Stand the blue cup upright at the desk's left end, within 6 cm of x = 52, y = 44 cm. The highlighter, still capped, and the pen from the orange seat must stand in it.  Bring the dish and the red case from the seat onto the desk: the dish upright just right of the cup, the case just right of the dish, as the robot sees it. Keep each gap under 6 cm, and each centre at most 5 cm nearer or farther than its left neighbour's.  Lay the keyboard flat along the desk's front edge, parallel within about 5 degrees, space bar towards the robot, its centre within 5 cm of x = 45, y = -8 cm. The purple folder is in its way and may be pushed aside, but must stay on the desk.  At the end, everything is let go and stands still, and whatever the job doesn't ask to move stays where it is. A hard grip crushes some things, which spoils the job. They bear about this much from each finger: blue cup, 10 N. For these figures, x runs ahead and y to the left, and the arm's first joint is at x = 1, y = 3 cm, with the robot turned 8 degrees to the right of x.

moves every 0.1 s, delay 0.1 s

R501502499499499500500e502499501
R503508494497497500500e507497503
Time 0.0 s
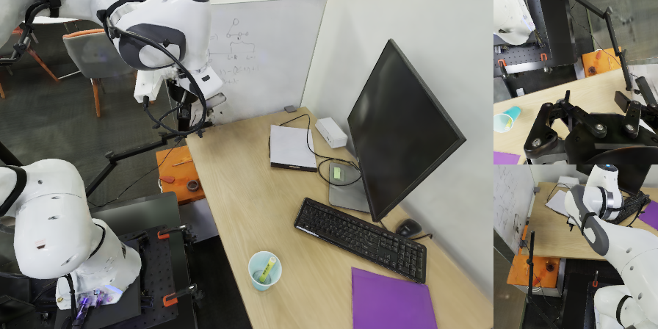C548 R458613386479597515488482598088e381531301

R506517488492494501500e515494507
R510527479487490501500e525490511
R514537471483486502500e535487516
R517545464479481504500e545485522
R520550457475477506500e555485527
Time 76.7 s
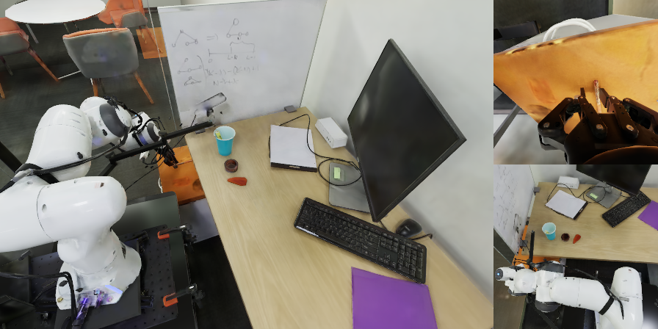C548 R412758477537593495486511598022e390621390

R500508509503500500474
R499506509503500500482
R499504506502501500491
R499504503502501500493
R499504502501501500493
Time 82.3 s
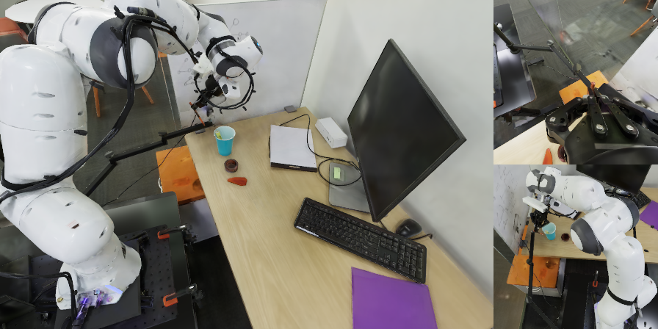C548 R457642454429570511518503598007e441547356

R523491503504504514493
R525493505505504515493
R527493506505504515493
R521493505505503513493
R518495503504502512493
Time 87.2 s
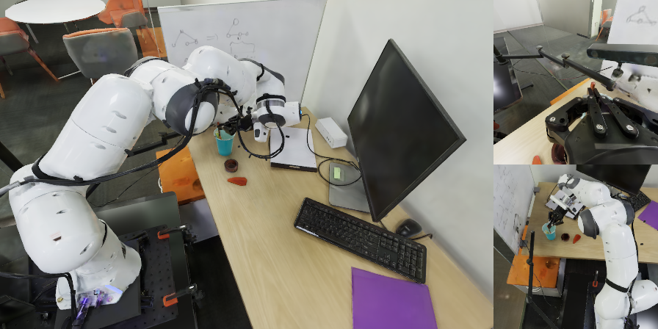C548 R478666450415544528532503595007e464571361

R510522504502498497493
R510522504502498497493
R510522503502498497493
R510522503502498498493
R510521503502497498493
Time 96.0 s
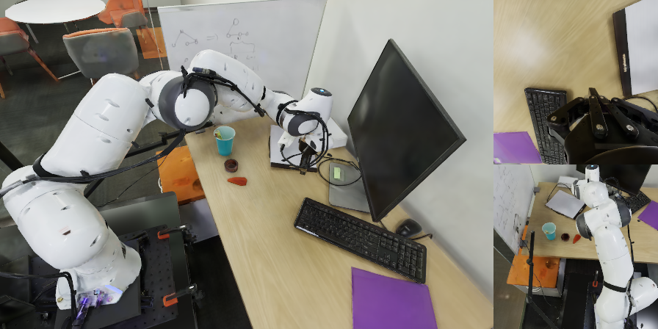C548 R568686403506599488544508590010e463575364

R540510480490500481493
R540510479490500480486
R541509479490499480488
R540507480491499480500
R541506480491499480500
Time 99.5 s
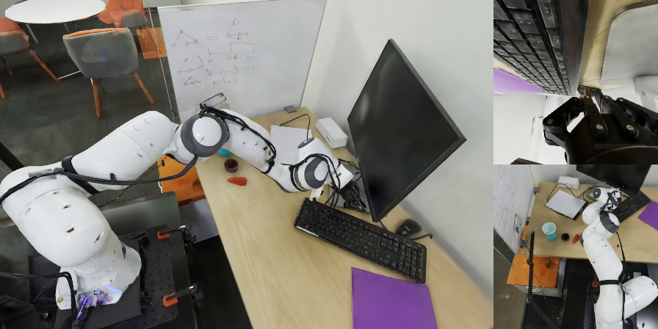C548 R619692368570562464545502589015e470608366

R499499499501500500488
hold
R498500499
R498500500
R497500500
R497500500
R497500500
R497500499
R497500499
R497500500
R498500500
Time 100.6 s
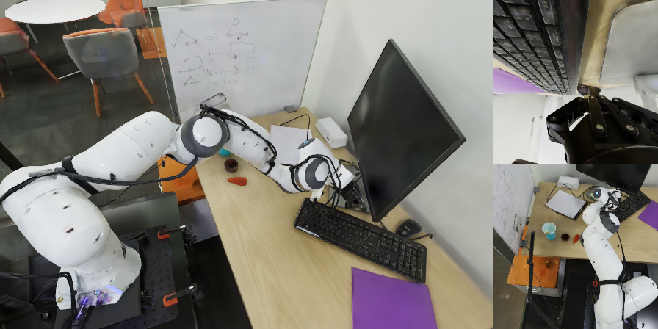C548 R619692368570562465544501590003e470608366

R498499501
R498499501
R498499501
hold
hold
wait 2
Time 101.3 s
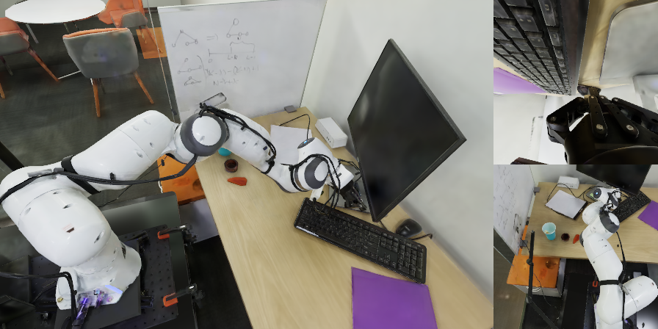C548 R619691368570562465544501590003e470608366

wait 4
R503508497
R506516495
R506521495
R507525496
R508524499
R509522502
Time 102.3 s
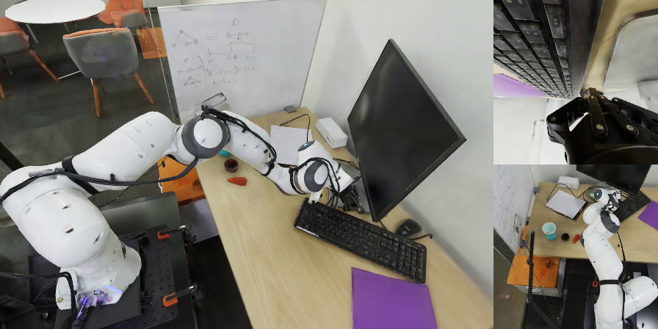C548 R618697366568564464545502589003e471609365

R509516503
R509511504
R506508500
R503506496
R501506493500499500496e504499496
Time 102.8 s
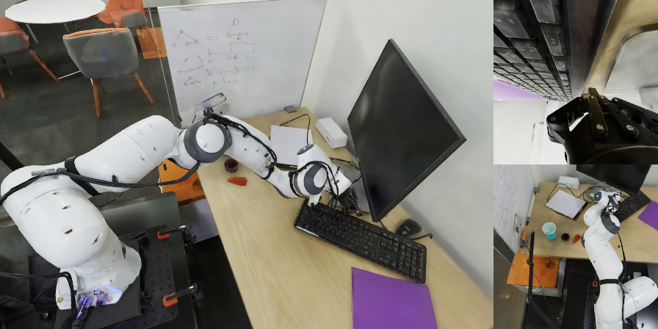C548 R618699366568563464545502589003e471611364

R498506490500498500514e503495497
R495505489501497501500
R492503487502497502500
R486503482502497504493
R482504478502496506486
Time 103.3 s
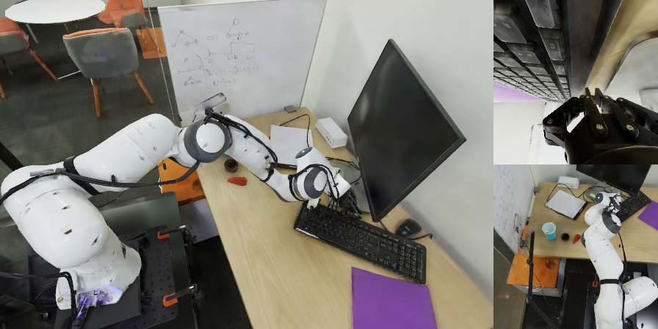C548 R617700365570564468542500591015e472608364

R477505475502494508488
R472506475502493511500
R469506474502492512500
R466506474502492513500
R465505474502492513500
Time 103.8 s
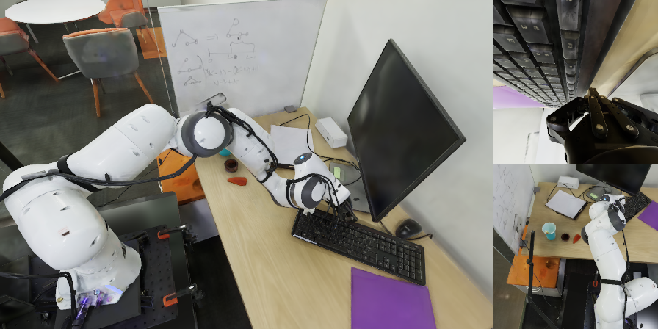C548 R609701361565573478533498594003e473596361

R464504474502492513497
R464503475501492512514
R464501476501493511500
R464500475500494510500
R464500473500494510493
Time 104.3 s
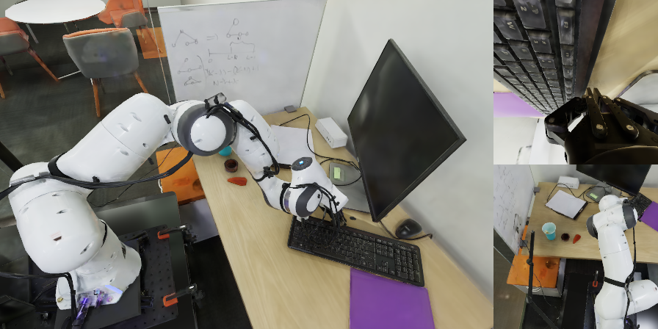C548 R598702360558580487524498597017e475584355

R465501469499494510486
R466501467499494510488
R468499467500495509500
R468500466499495509500
R468500465499495509500
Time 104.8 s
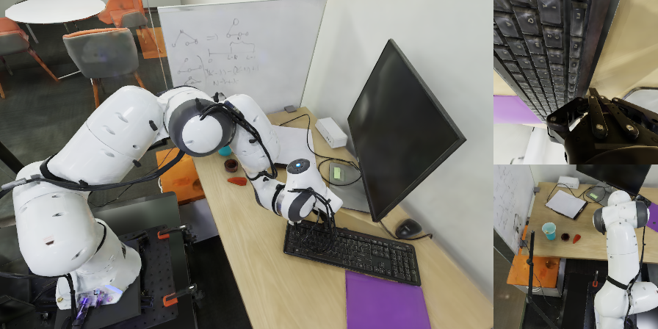C548 R587702357551586494515498599003e475574347

R468501464499495509500
R469502462499496509496
R469502460498496510514
R469503458498496510500
R469503457497496510500
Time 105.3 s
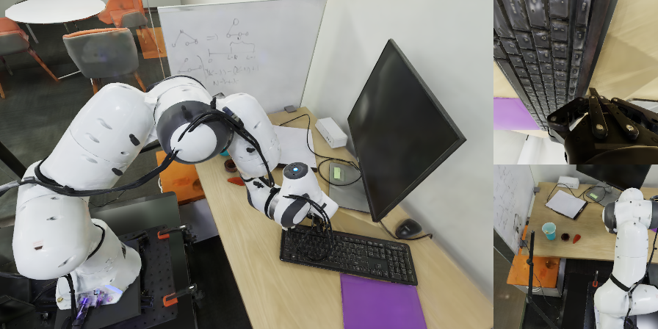C548 R575701355543590501505497600014e475565336

R469504453496497511493
R469505450496497511486
R469506450495497511488
R469506451496497511500
R468507451495498512500
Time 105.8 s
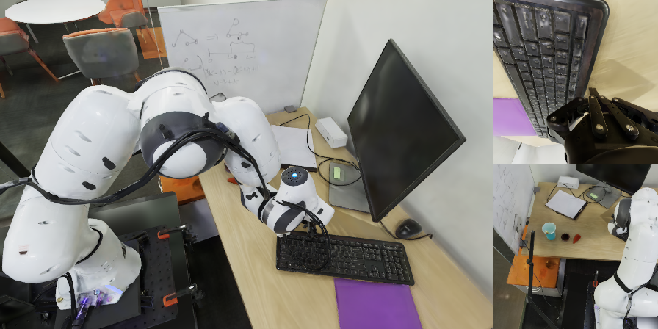C548 R567701350535593504497496600003e474559326

R468507450495498512500
R469507449495498512500
R470507449495497511496
R478507454495499509514
R479507454495500509500
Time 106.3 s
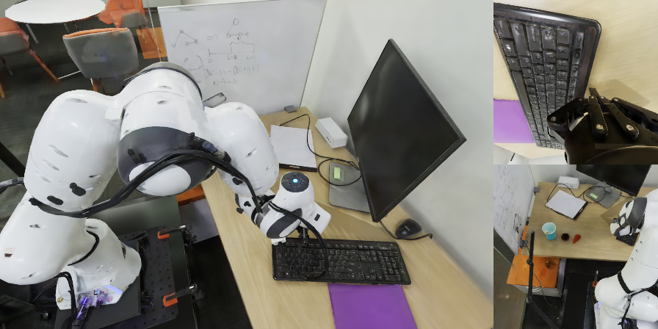C548 R557701345526596506489497599001e472555317

R480508455495500509500
R483508453495501508493
R488507454495502507486
R489507456496503506488
R489507460496503506500
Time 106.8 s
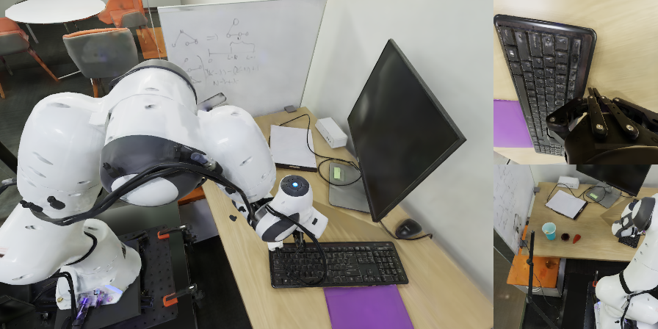C548 R552701341521598505485498599003e470553312

R489507461496502506500
R489507461496502507500
R489507460496502507500
R489507460496503507497
R492507462496504506514
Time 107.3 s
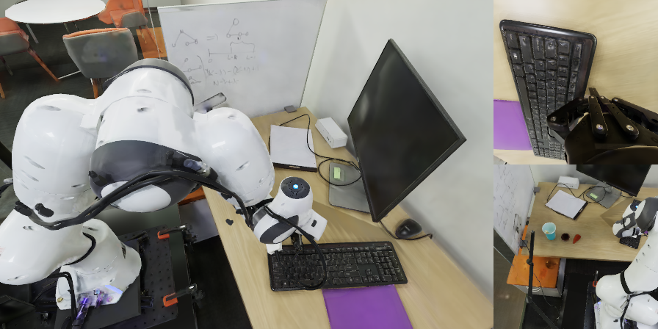C548 R549701339518598505482498598003e470552310

R494507464497505505500
R496507466497505504500
R498507463497505504493
R500508461496506504486
R500507462497506503488
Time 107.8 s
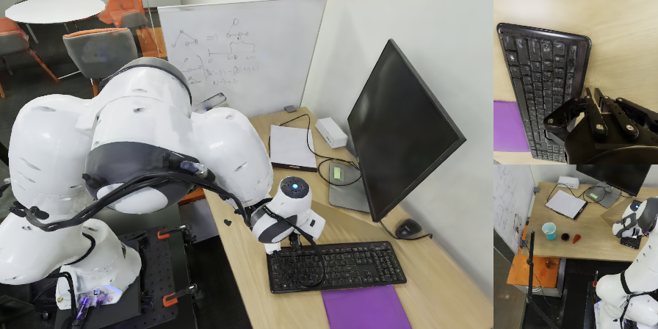C548 R547701338516599505482498598006e469551309

R501507467497505503500
R502505474498504502500
R503505475498503502500
R503505475497503502500
R503505475497503501497
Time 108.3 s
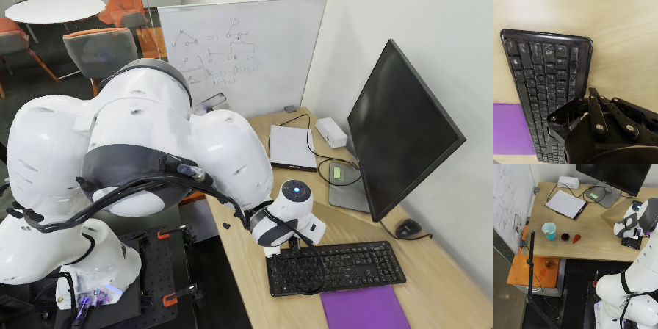C548 R547701337515599504484498599003e469551309

R503505476497503501514
R504504477498502501500
R505504479498502501500
R506504475498503501493
R508504474498503500487
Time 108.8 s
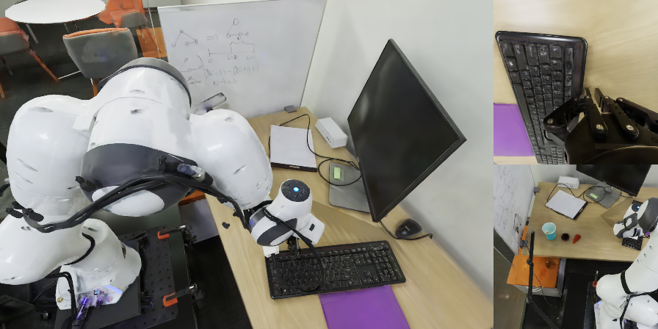C548 R546702336514599504484498599010e469551308

R508504475498503500489
R507503480
R507503482
R507503482
R506502496498505500500
R505501509498508499496
R511501514498508498514
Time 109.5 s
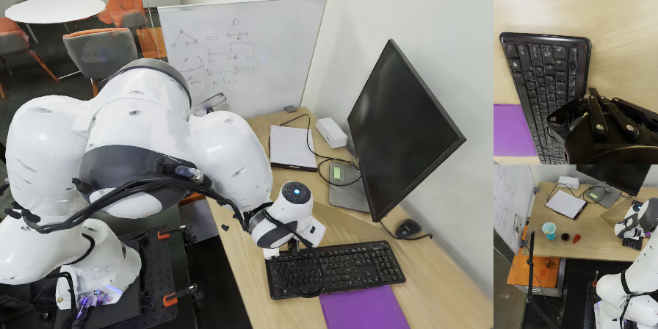C548 R546702335514599503485499599003e469551309

R517500519499507496500
R527499519500505495500
R534499516501504495493
R544501512501504494486
R551505511501504493488
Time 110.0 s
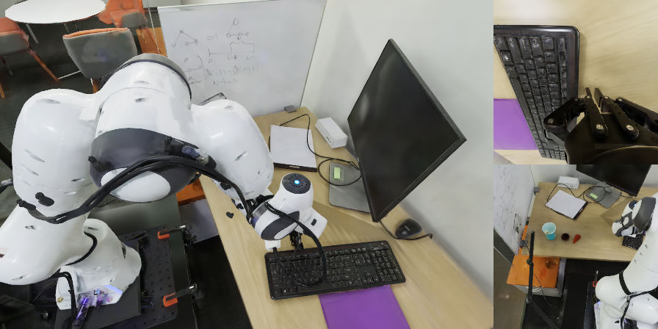C548 R551699339518598501488501599006e470552313

R556510511501504493500
R558513512502503493500
R560515511502503494500
R560516508502503494500
R547516503501502496496
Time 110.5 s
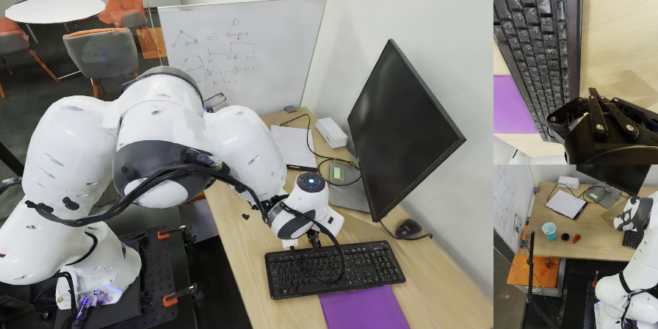C548 R570698340526597502490501599003e474557314

R532516498501502498514
R520515495
R514512492
R511510490500501500493
R512510482500501500486
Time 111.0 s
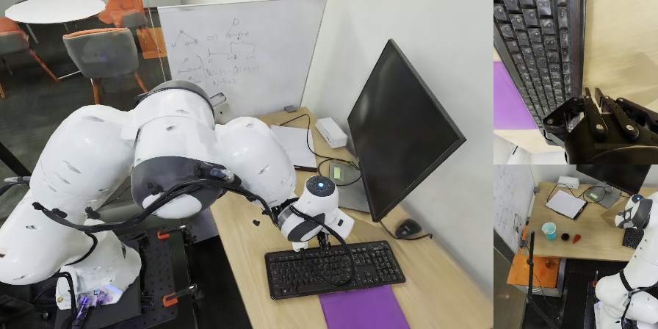C548 R574700339527596502490500600015e477561313

R507510478500500500488
R502510478
R497510475500498501500
R492510470500498501500
R487510467499497502500
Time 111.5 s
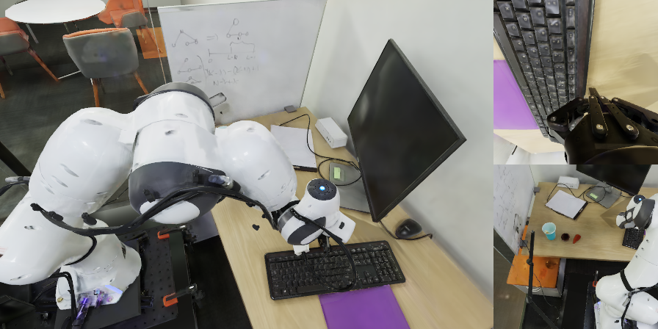C548 R573700337527596504487499599003e476560310

R482510463499496503497
R479510461498496503514
R477509459498496504500
R483508463498498503500
R485508458497498503493
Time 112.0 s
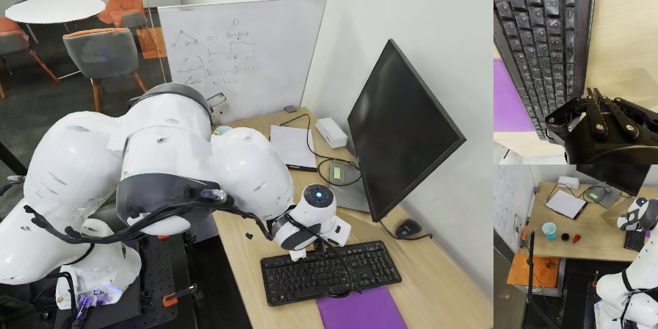C548 R566701336523597507480498598016e475559307

R489508456496499502487
R500500500500500500500
R500500500500500500509
R505499507500500500511
R505499506500500500510
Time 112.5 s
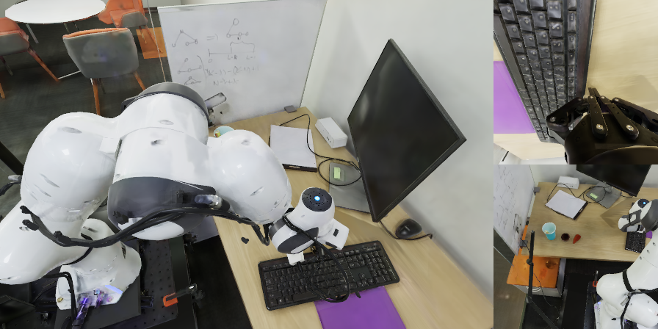C548 R565701335523597507479498598014e475558305

R506500502
R506500501
R505501501
R505501501
R504488506
R502475510499499500500
R498470499499492501489
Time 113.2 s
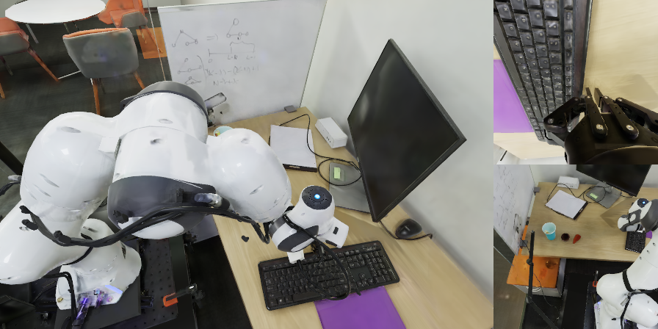C548 R566699335523597507479498598015e473557304

R492469486499485503489
R487479473499479504490
R482490465499477504500
R480498466500475504500
R479502471500475504500
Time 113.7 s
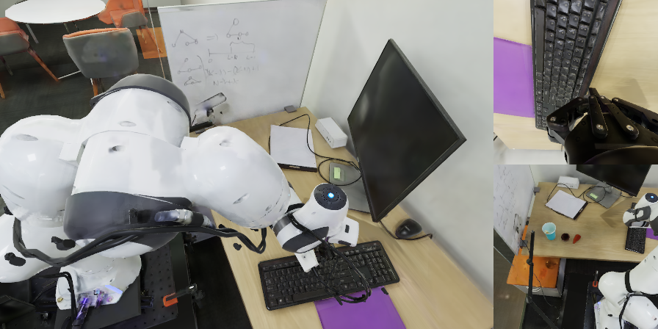C548 R564691326517598508455500590003e468553296

R480502475500474504496
R482502477500474503514
R484502478499474503500
R485502478499474502500
R486502478499474502493
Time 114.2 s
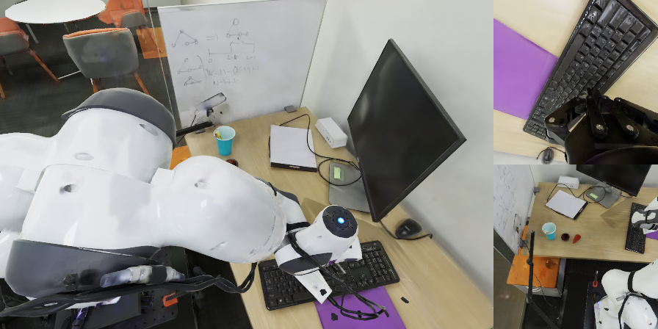C548 R556691313508599509426499568017e464552285

R487502477498474501486
R487503476498474501488
R487503475498474501500
R487503475498474500500
R488503475498474500500
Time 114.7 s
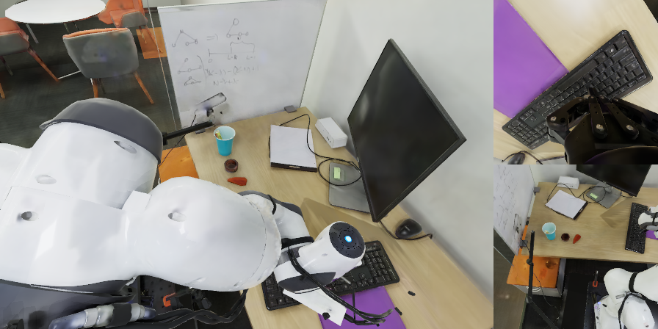C548 R551691302502600507410499543003e460552280

R488503474497473499500
R488502474497473499496
R489502474497473499514
R488501473497474499500
R489504473497475498500
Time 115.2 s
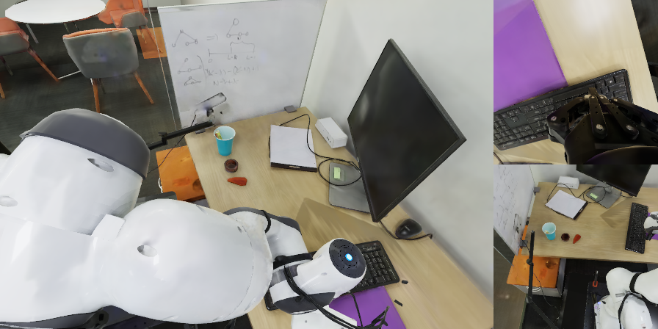C548 R545692291499600503401498510010e457551276

R490507473497476498493
R493506482498483498486
R497512491499488498488
R500517498500493498500
R502520501500495498500
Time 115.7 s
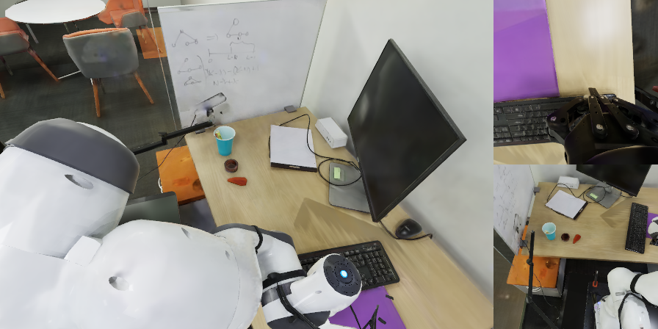C548 R541695282498600499401498488003e455552272

R504520503501497497500
R507520505501498497500
R510518507501499496496
R512517508501499496514
R513516508502500495500e510514494
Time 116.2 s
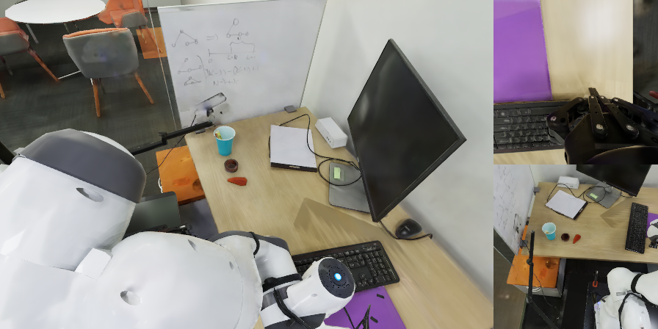C548 R539699282496600498401496485001e456554271

R513516508502501495500e510514493
R514516507502502495493
R514514507502502495486
R515511506502503495488
R515509506501503495500
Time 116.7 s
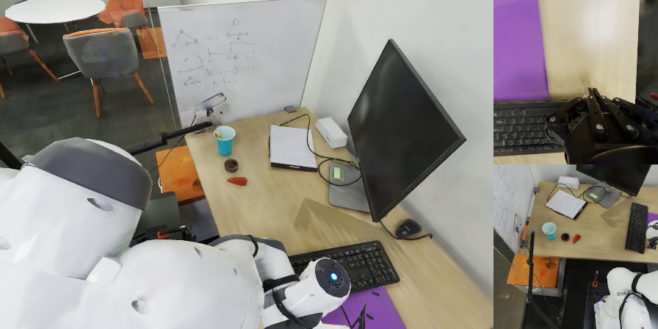C548 R538702283496600499401496483003e458555271

R515507505501503495500
R515507505501503495500
R515507505501503495500
R512507505501502496496
R508506504501501498514
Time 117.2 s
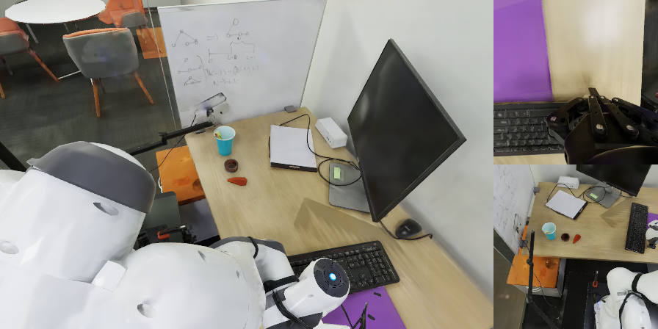C548 R541703284499600499401499485002e459557270

R505503502
R502501500
R501499499500500500493
R499498499500500500486
R499498499500500500488
